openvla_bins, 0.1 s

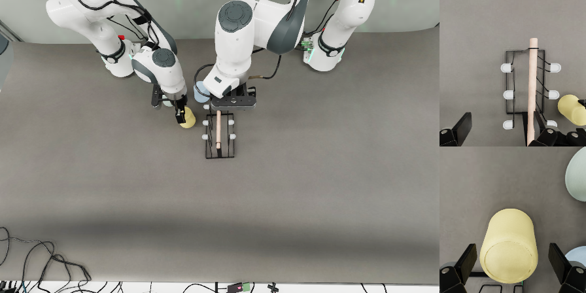R -164 -152 989, 3 35 94, -1 -94 35, 88. L 44 -134 754, 4 36 93, -100 2 3, 80. Camera 936, -4 -34 -94

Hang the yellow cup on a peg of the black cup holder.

128 128 128 128 128 128 243 133 127 125 128 128 128 232
